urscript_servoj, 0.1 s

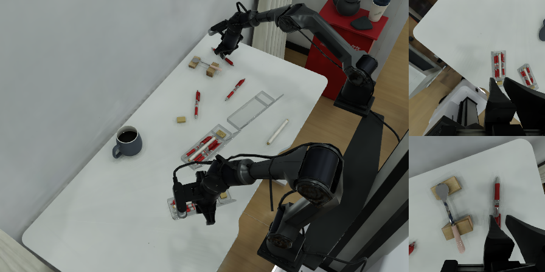R joints -9 158 -119 -7 39 16, 550 -407 40, 25 -11 -96, -34 -94 2, 29. L joints 8 76 -30 2 32 -39, 233 338 217, 25 3 -97, 67 -72 15, 24. Camera -26 742 1232, 30 -50 -82, -86 -51 0
servoj([-0.1651, 2.7556, -2.0714, -0.1289, 0.6880, 0.2789]) # right
rq_move(181) # right
servoj([0.1440, 1.3228, -0.5311, 0.0368, 0.5671, -0.6858]) # left
rq_move(194) # left

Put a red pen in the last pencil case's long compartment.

servoj([-0.1752, 2.7482, -2.0839, -0.1126, 0.6690, 0.2623]) # right
rq_move(179) # right
rq_move(193) # left
